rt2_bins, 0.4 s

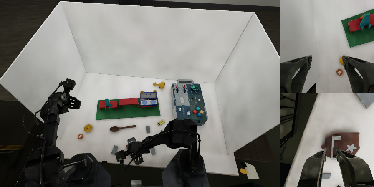R 95 5 37, 14 4 -99, 94 30 15, 21. L 325 357 292, 46 10 -88, -25 -94 -23, 62. Camera -167 -8 1059, 57 -4 -82, -6 -100 1

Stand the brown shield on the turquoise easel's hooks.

0 129 128 121 128 128 128 179 128 128 128 128 128 128 18
